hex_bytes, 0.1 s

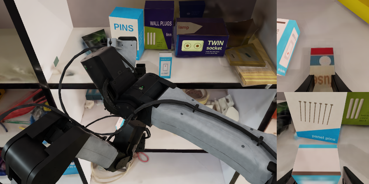R -42 392 474, 3 35 94, 100 0 -3, 52. L -40 713 494, 12 60 79, 99 0 -15, 20. Camera 728, -2 71 70, 100 3 0

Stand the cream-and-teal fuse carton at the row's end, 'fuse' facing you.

7F280C7CB7FE7F77FE7A080A7F67D38097EC815FFF
